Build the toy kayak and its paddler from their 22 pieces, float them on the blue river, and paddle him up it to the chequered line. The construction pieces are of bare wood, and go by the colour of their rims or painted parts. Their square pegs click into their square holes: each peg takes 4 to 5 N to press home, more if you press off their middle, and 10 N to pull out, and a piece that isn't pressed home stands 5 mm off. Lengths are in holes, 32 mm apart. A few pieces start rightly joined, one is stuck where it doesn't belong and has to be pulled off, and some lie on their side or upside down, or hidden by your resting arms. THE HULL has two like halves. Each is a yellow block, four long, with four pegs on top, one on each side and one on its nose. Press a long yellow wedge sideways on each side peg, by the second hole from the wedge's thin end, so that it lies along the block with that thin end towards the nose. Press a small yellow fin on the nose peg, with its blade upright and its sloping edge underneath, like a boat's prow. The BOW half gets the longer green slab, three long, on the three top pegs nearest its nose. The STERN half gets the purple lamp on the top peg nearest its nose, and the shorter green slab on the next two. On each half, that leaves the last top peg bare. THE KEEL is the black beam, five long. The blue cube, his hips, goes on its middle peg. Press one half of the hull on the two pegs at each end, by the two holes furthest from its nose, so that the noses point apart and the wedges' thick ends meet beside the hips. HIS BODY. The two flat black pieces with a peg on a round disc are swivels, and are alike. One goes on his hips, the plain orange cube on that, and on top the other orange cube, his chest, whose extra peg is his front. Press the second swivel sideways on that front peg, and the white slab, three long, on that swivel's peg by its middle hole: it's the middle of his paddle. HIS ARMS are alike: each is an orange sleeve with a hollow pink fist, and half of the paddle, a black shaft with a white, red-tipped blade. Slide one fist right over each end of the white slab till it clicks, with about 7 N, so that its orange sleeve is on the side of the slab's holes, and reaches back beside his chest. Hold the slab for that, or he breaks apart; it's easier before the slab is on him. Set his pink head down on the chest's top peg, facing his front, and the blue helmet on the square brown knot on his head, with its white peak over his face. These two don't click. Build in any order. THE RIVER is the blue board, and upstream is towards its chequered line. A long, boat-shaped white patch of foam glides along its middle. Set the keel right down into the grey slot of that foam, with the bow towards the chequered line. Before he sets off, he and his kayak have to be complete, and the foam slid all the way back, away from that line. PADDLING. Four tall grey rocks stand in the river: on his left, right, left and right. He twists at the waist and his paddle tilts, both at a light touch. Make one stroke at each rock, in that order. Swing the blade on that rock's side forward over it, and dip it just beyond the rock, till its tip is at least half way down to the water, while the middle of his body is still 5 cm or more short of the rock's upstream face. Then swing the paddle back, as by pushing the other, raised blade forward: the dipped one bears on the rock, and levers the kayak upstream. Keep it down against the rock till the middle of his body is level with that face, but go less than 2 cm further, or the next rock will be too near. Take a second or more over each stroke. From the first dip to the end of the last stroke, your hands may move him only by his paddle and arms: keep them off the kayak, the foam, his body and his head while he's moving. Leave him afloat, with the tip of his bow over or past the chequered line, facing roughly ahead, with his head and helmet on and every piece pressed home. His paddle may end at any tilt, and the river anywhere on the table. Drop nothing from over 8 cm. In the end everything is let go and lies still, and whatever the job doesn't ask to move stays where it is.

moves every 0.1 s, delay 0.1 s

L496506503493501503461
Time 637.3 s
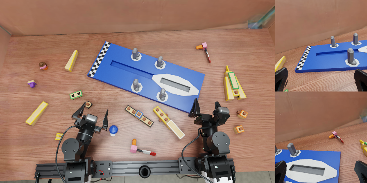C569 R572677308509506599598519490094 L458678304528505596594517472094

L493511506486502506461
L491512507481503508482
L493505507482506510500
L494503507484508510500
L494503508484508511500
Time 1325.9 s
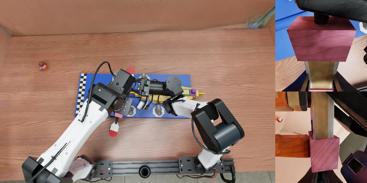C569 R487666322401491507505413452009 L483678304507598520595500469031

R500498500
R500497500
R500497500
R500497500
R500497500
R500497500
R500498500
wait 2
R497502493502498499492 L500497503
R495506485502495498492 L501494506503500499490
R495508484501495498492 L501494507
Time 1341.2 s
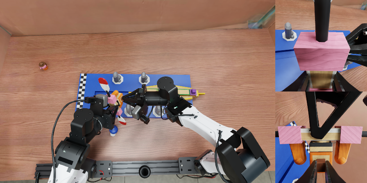C569 R486672309403522507482409538013 L477673303546551572588464469031

R500500500500499500488
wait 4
L500500499500500500527
L500500499500500500527
L500500500500500500517
hold
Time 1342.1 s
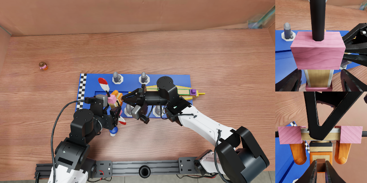C569 R486672309403522507482409538013 L478673303547551572587463468056

L498501501
L498502501
L498501501
L498502501
L498502501
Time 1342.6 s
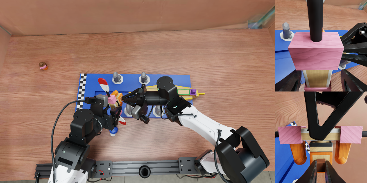C569 R486672309403522506482409538013 L478673303548551572587463468057

L498502501
L493489494502499500500
L487477487504498499500
L488475488505499499500
L487463488507499499500
L485462483506499499500
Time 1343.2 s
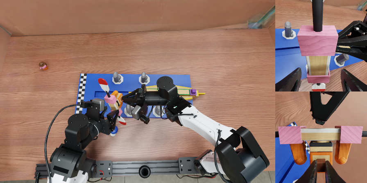C569 R486672308403522506481409538013 L474668297548550572587462468057

L482459479506499499500
R509500504496505496490 L489466486507500499500
R518501508491509491490 L496477494506501499500
R525496512490513489490 L501497499501501501500
R527490519493515490490 L500507502499500502500
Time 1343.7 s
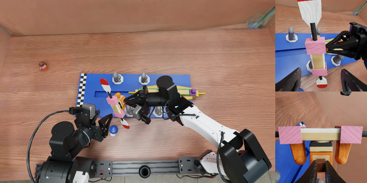C569 R491674309407535508474419553013 L471661292549546574586462466057

R527490520493515489490 L498508502
R527495520492515488490 L498507502
R528496520492515488490 L498504502
R528496520492515487490 L498502502
R528495519492515487490 L497502502
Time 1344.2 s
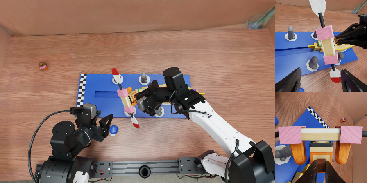C569 R501674313416553514471435571013 L471662292549546574586463466057

R528496520492515487490 L497502502
R528499520491515486490 L497502502
R529503520489515486490 L497502502
R529507520488515485490 L497502502
R530508520488515485490 L497502502
